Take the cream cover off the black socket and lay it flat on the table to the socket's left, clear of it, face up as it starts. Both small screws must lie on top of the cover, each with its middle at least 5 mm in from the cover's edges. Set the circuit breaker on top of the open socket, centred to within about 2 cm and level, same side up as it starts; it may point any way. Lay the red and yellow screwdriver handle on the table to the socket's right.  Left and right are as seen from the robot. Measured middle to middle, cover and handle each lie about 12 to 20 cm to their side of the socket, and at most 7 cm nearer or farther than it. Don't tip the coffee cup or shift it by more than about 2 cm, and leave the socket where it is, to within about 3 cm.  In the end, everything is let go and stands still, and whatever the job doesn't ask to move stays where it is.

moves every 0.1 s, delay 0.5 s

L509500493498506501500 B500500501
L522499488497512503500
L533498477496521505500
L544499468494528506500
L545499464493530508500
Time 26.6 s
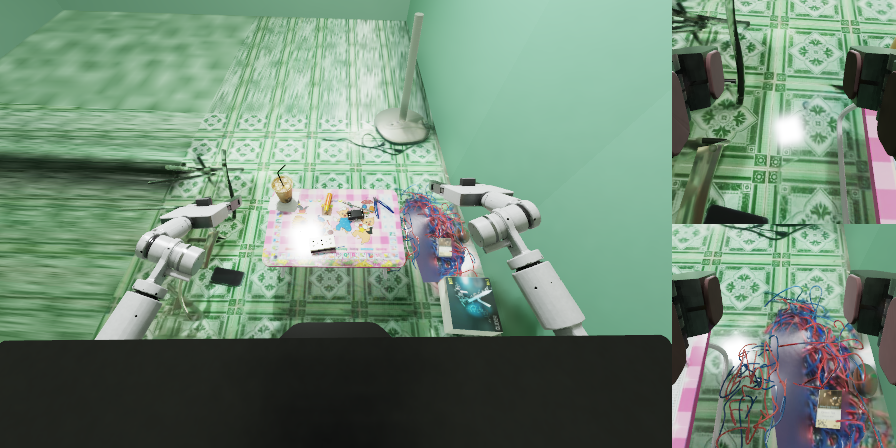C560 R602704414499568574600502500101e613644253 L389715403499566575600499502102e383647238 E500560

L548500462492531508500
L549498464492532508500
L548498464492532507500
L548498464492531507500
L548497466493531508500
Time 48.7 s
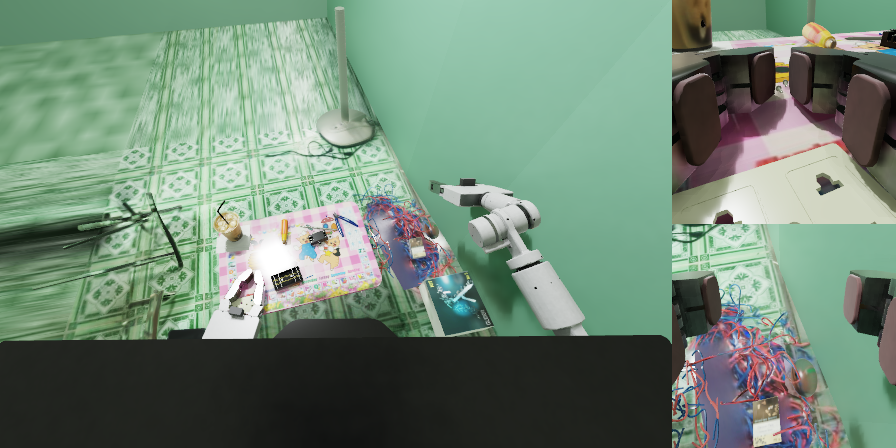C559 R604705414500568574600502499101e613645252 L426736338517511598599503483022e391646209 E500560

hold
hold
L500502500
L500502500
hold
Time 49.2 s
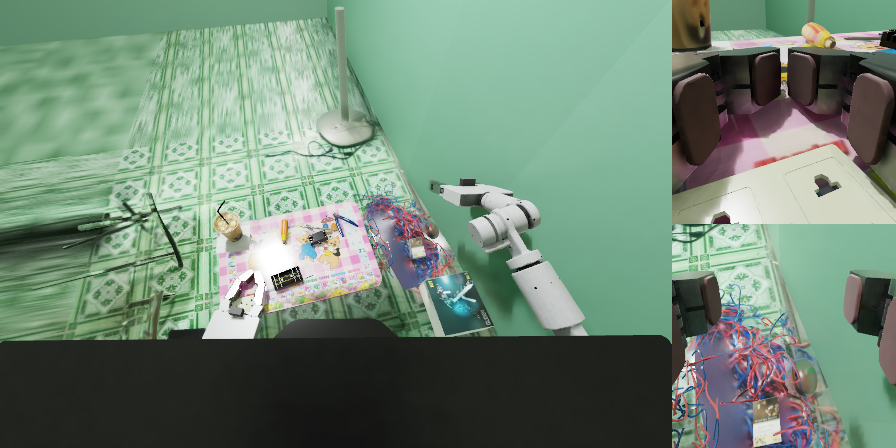C559 R604705414500568574600502499101e613645252 L426736338517511598599502483015e391646209 E500560

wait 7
L500499500
L500498500
L500496500
L500494500
L500490499
L500487499
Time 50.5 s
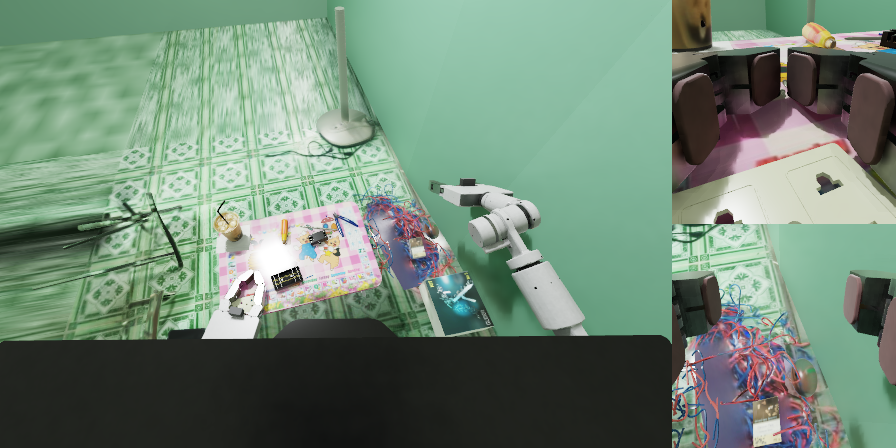C559 R604705414500568574600502499101e613645252 L426736338517511598599502483015e391645208 E500560

L499490499
L499493499
L500497499
hold
hold
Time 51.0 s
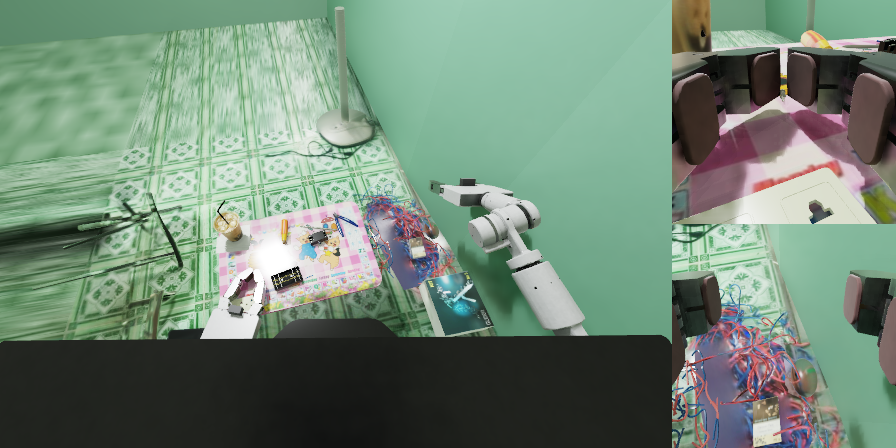C559 R604705414500568574600502499101e613645252 L426732338517511598599502483015e389644204 E500560

hold
L498501492
L497501485
L496501475
L495501469
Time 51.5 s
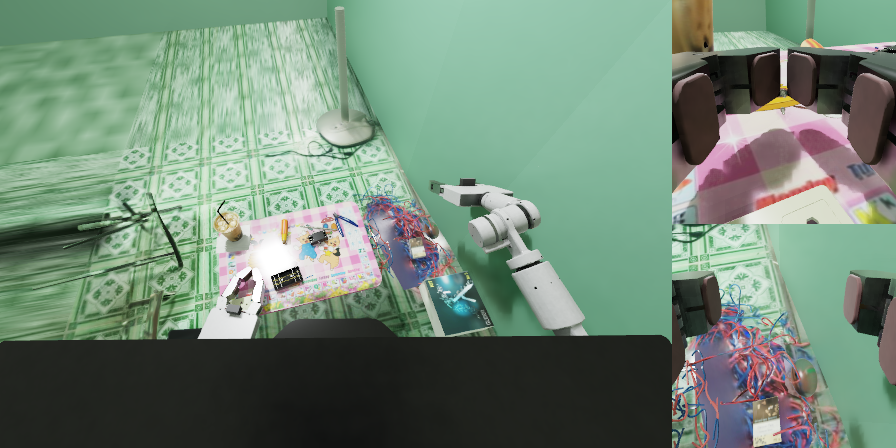C559 R604705414500568574600502499101e613645252 L426729338517511598599502483015e388642199 E500560

L495502465
L495501464
L494501465
L494502467
L497506476
L498509485
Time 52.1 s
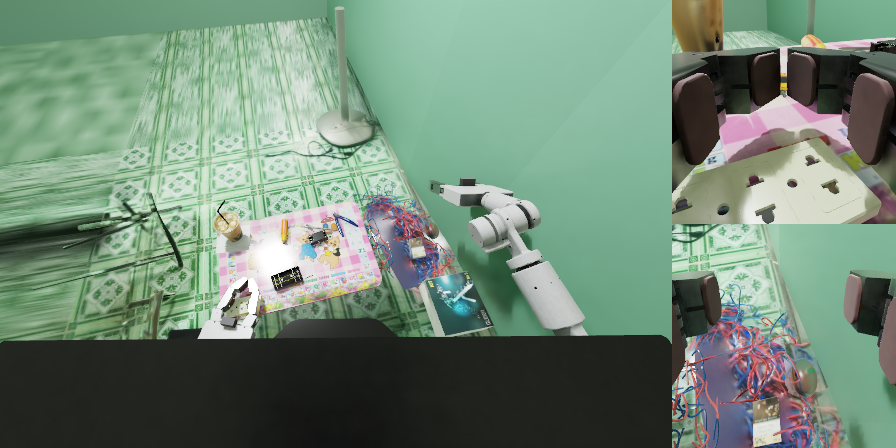C559 R604705414500568574600502499101e613645252 L423729327516511598599503483015e386640195 E500560

L499510493
L501509499
L501505501501500500521
L500501501500500500521
L500500500500500500505e502499497
